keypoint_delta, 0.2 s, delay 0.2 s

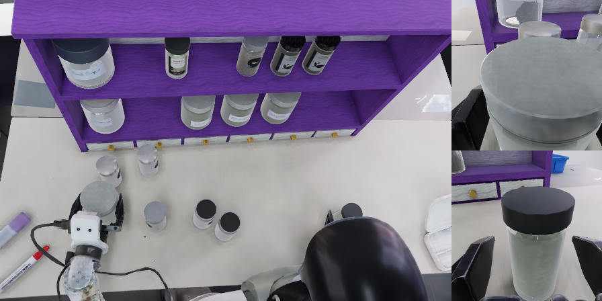R 380 814 210, 11 14 98, 99 -1 -11, 64. L -149 794 231, 6 16 98, 100 -2 -6, 69. Camera 859, 12 91 40, 99 -13 0

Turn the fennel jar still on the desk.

R500500500496500500505500499 L515494501451496513475494488
